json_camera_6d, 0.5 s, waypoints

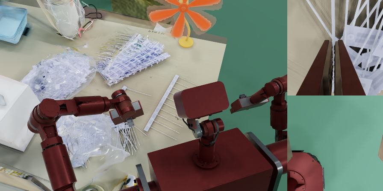R 474 67 1271, -9 33 94, 96 -21 17, 74. L -63 125 1248, 11 44 89, -94 35 -5, 1. Camera 1161, 0 -55 -84
{"right": {"position": [0.474, 0.067, 1.271], "rotation": [-0.251, -0.921, 0.299, 0.963, -0.207, 0.170], "gripper": 0.074}, "left": {"position": [-0.063, 0.125, 1.248], "rotation": [0.330, 0.829, -0.451, -0.937, 0.346, -0.050], "gripper": 0.001}}

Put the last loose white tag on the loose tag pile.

{"right": {"position": [0.474, 0.067, 1.271], "rotation": [-0.251, -0.921, 0.298, 0.963, -0.207, 0.170], "gripper": 0.074}, "left": {"position": [-0.064, 0.127, 1.253], "rotation": [0.331, 0.828, -0.453, -0.937, 0.346, -0.053], "gripper": 0.014}}
